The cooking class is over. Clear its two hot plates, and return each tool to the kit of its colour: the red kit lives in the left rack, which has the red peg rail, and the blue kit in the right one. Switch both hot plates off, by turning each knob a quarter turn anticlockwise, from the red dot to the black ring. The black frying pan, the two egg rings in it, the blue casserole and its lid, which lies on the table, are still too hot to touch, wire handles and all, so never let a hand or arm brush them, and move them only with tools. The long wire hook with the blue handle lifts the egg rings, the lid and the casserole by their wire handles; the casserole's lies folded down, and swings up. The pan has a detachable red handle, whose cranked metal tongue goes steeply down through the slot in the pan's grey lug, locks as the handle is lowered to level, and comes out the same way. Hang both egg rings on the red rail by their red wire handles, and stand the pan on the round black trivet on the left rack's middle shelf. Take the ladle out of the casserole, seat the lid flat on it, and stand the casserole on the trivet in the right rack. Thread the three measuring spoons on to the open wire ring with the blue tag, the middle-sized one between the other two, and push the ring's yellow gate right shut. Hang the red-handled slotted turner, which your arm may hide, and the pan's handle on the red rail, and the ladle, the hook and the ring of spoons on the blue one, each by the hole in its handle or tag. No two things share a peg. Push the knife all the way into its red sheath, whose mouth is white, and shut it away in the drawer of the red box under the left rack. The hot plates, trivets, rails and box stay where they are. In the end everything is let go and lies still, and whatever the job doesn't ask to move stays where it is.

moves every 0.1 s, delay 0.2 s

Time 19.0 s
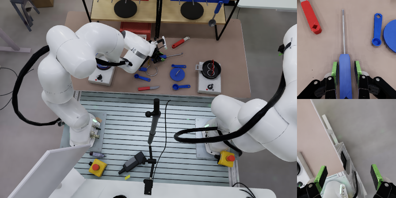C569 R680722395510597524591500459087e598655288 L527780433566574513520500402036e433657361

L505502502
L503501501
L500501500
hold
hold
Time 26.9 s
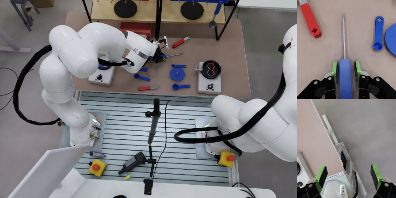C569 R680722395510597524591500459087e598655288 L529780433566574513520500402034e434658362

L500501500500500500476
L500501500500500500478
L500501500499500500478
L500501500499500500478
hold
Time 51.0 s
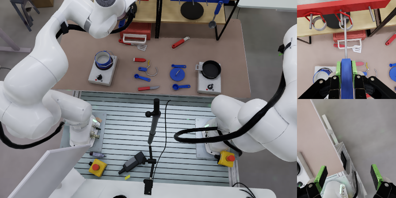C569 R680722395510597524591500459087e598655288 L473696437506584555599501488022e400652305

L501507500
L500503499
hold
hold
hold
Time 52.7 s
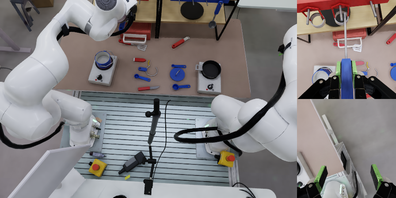C569 R680722395510597524591500459087e598655288 L473699433506584554599501488022e398653303

L513523487498519500490
L516524496499522500490
L518525499499523500490
L518525498499523500490
L518524497499523500490
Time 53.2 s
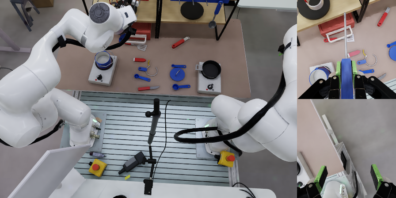C569 R680722395510597524591500459087e598655288 L479709425521585548589503455022e389655302

L517523498499523500490
L518524498499523500490
L519524498499523500490
L518523498499523500490
L517523498499523500490
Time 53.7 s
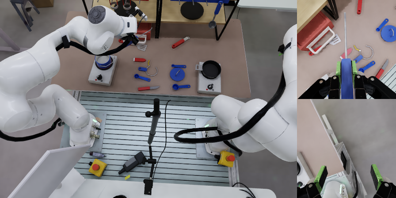C569 R680722395510597524591500459087e598655288 L487721423536586536566504425022e385652313

L518523497499523500490
L518523498499523500490
L518523499499522500490
L518522499499522500490
L519522499499523500490
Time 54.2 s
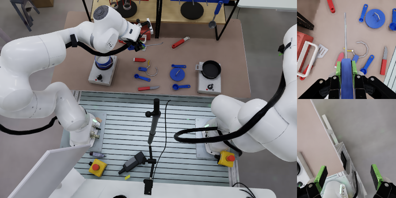C569 R680722395510597524591500459087e598655288 L497735421545588515524504403022e387649330

L518522499498523500490
L518523499498523500490
L518523498499522500490
L521530497499520500490
L522538497499519500490
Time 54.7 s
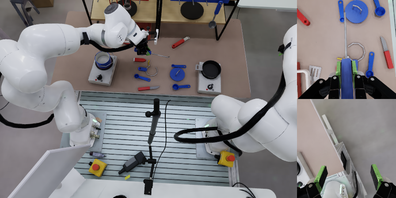C569 R680722395510597524591500459087e598655288 L506748419545589493482502402022e400648343

L523547496499512500490
L523549496499504499490
L513528497
L504506500
L499492502
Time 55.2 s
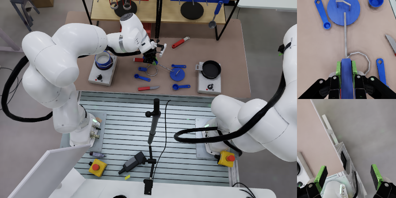C569 R680722395510597524591500459087e598655288 L515769416542589484464500407022e420649349

L498497500
L499502500
hold
hold
hold
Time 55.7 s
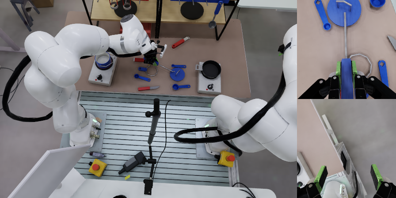C569 R680722395510597524591500459087e598655288 L515769416543589484464501407022e422650349

hold
L508502497
L516505493500499500490
L521505493
L520503495
L512496498
L507492498
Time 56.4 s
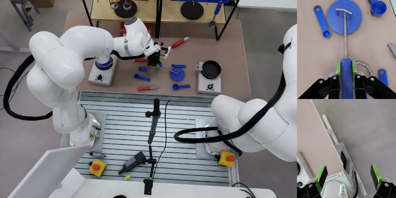C569 R680722395510597524591500459087e598655288 L522770413543589485465501406022e424650349

L502488499
L500485499
L499489499
L499496500
L500495500
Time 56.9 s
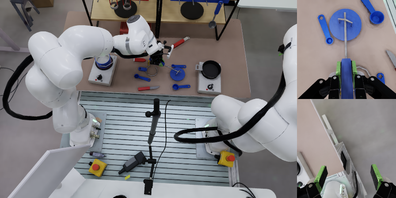C569 R680722395510597524591500459087e598655288 L524764413544589485465501406022e423650348

L500490500
L499481500500498500490
L497477500
L494474500500494500490
L492473501500491500490
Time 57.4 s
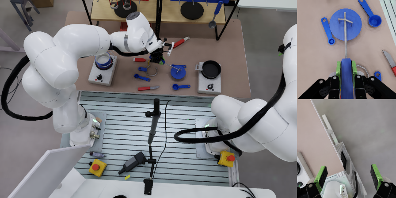C569 R680722395510597524591500459087e598655288 L524757413544588486467501406022e417649347

L489474501501487500490
L486477502500484500490
L483483503501481500490
L482486503501478499490
L481491503501476499490
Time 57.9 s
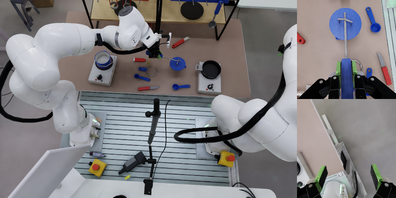C569 R680722395510597524591500459087e598655288 L518744415547588497493501400022e404647343

L481493503501476499490
L480495504502476500490
L481494503502475500490
L481495502501475499490
L482495502501475499490
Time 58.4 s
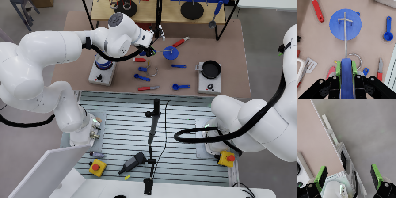C569 R680722395510597524591500459087e598655288 L508740417545587520538501407022e395647334

L483496501501475500490
L483496500501475501490
L484497500501475500490
L484497499501475500490
L485498498501475501490
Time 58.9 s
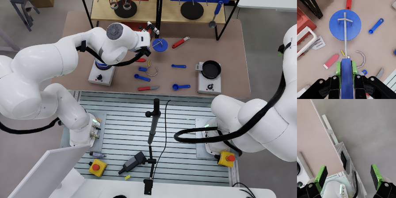C569 R680722395510597524591500459087e598655288 L499738418533586538576500435022e395649321

L485497497501475501490
L487497497501475501490
L487498496501475501490
L488498496501475501490
L488498496501475501490
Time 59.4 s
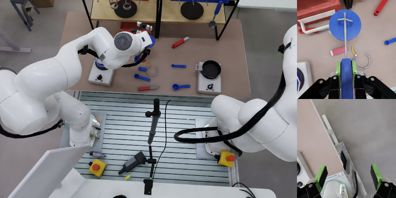C569 R680722395510597524591500459087e598655288 L492738417514586549596500472022e399651310

L488499495501475501490
L488499494501476501490
L487499494500476501490
L485499493500475501490
L483499492500476501490
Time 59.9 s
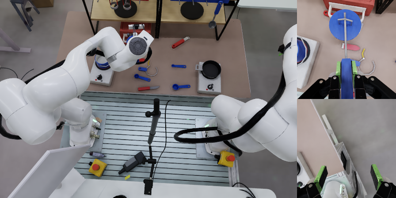C569 R680722395510597524591500459087e598655288 L484738414488586550597501522022e407653303

L482500490500477501490
L477500489500477500490
L474500487500477500490
L473502487500480500490
L473504487500482500490
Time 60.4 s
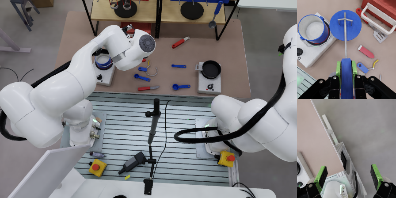C569 R680722395510597524591500459087e598655288 L473738409467586540578501563022e411654300

L476505489500484500490
L479505490499487500490
L486503493500491500490
L490503495500494500490
L495502497
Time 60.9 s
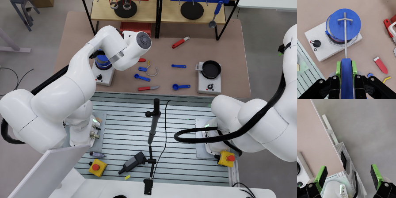C569 R680722395510597524591500459087e598655288 L461740404458586529558501581022e412656296

L497502498
hold
hold
hold
hold
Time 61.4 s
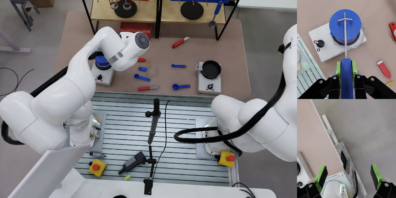C569 R680722395510597524591500459087e598655288 L459741404457586528556501583022e412657295

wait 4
L500501500
L499502500
L499504501501500501490
L499505501
L500507501
L499507501
L500509502
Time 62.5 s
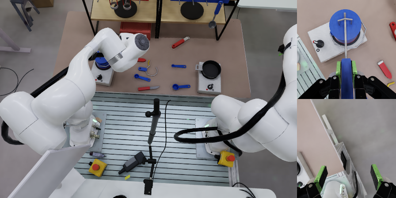C569 R680722395510597524591500459087e598655288 L459743403457585529557501582022e412657295

L500509501
L501507501
L500506501
L500506501
L500506501
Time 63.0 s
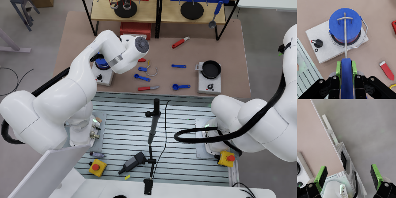C569 R680722395510597524591500459087e598655288 L459746403457585529557501582022e413657295

L501505501
L501505501
L500505502
L500504502
hold
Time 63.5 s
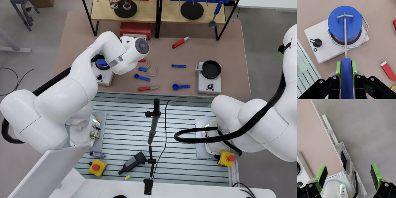C569 R680722395510597524591500459087e598655288 L459749404457585529557501582022e413657296

hold
hold
hold
hold
hold
hold
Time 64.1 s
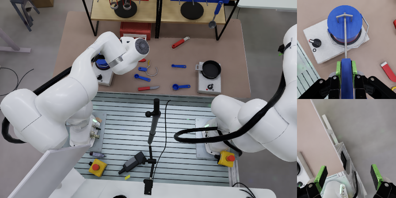C569 R680722395510597524591500459087e598655288 L459749404456585529556501583022e414656297

hold
L509500494
L518499488
L526499481
L527500480
L527500484
L524499488499500499490
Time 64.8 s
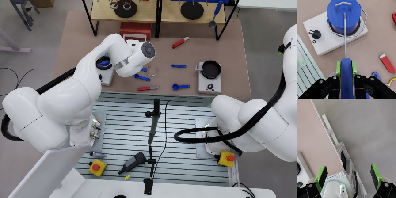C569 R680722395510597524591500459087e598655288 L468749398456585529557501582022e415656298

L519498492
L511499495499499499490
L508499500499499497490
L508497505498500496490
L508497506497501497490
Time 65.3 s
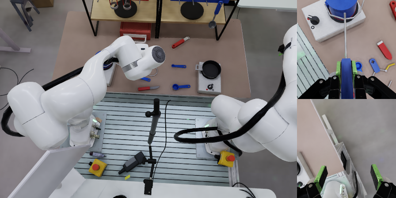C569 R680722395510597524591500459087e598655288 L476748394458586528556500583022e417655301

L507498504497500498490
L505498503498500498490
L505497503499500497490
L506497503498500497490
L505498503498500498490
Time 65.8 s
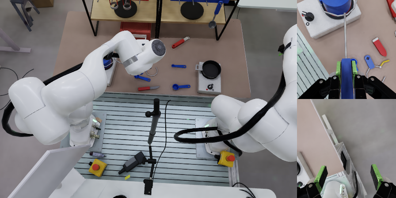C569 R680722395510597524591500459087e598655288 L480747397462589526556500583022e418653304

L503499501
hold
hold
hold
hold
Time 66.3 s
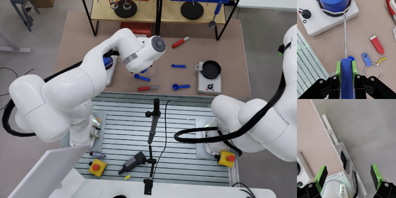C569 R680722395510597524591500459087e598655288 L481747398464590524556500583022e418653306

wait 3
L500511500
L500521500
L497524503501500500490
L494518507
L489508509
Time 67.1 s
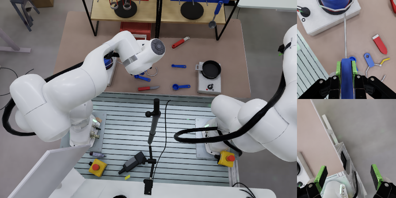C569 R680722395510597524591500459087e598655288 L480753397464590524556501583022e418653306

L487503510
L489495509
L493491506
L498487501
L500485499501500501490
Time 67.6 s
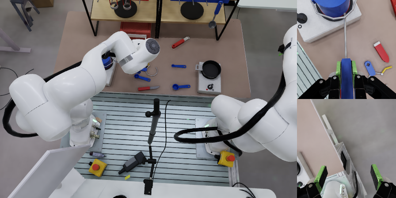C569 R680722395510597524591500459087e598655288 L476754401464590525556500583022e418653306

L497481499502500503490
L493479500503500505490
L487480502503500505490
L485483502503500505490
L483489503502500504490
